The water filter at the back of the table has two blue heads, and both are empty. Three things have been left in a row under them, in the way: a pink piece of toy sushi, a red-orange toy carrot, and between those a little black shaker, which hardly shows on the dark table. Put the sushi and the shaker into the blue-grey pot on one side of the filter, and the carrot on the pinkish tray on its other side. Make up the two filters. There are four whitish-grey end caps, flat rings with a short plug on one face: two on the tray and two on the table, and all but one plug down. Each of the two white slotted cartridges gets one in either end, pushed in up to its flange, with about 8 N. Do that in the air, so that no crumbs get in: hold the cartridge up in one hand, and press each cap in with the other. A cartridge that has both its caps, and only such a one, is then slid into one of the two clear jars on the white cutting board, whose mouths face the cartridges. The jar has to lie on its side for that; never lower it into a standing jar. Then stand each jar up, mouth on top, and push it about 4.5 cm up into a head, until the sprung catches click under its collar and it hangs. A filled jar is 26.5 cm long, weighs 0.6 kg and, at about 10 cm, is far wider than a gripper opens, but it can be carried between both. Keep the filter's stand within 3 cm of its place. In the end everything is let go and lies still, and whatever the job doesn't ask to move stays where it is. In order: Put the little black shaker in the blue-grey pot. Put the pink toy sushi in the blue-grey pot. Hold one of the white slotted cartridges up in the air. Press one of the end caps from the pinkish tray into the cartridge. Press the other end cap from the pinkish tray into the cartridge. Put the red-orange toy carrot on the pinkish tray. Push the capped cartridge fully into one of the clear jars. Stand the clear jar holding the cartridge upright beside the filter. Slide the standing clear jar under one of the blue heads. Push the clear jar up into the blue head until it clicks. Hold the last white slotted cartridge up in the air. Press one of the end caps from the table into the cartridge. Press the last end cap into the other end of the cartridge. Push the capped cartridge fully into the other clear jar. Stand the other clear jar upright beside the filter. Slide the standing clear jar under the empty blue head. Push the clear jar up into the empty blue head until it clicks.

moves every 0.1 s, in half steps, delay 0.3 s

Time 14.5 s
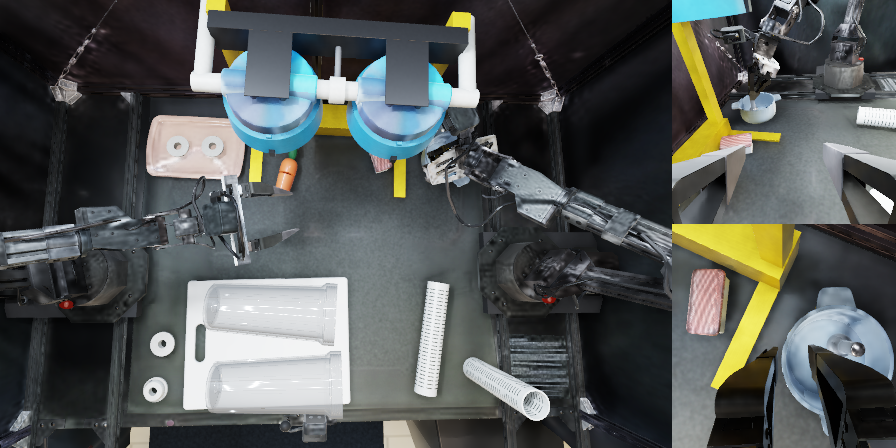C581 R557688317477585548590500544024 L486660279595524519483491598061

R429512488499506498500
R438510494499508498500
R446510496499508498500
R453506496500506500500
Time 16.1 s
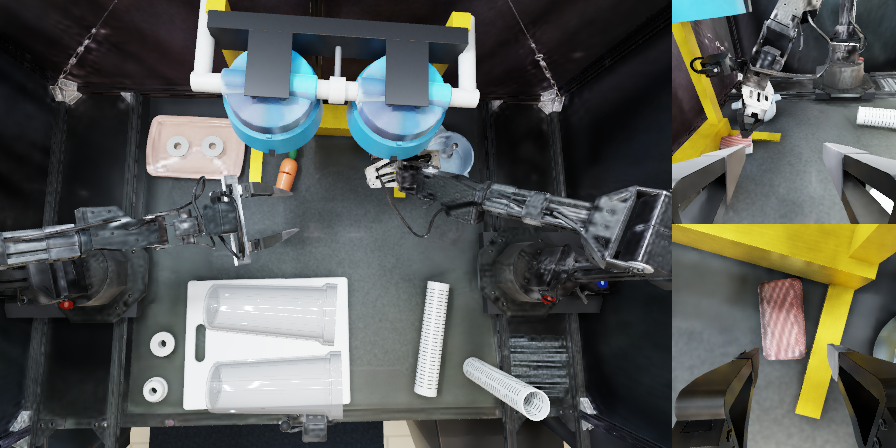C581 R535696315488588547596499526055 L486660279595524519483491598061

R489488498
R491492497
R492492498
R497494499
R498496501
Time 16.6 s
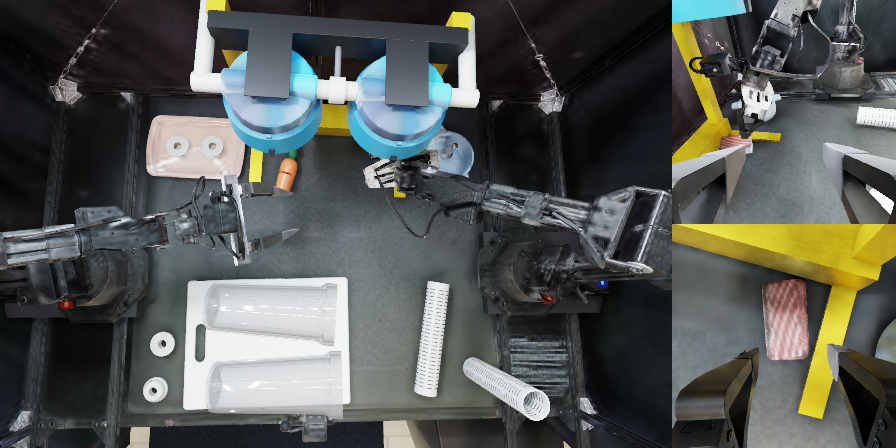C581 R534696315487587547596499527055 L486660279595524519483491598061

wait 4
R499510506
R496522512
R495540521
R498556528499498496500
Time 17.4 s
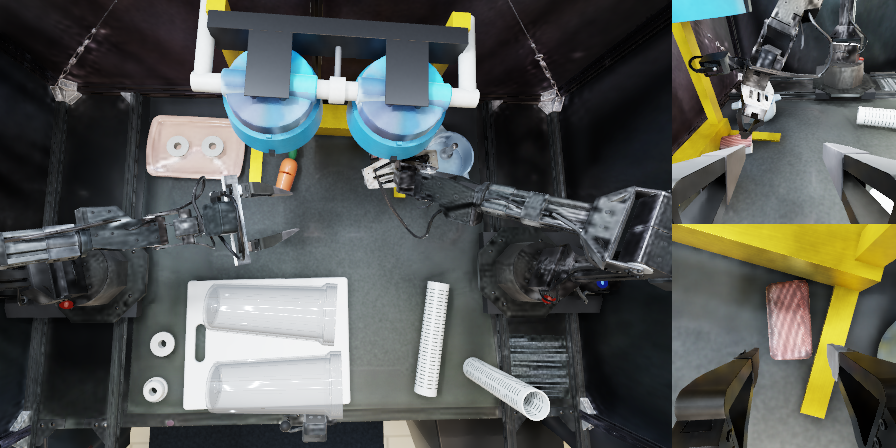C581 R533696315487587547596500527055 L486660279595524519483491598061

R502558530
R503552529
R503538522
R503528515
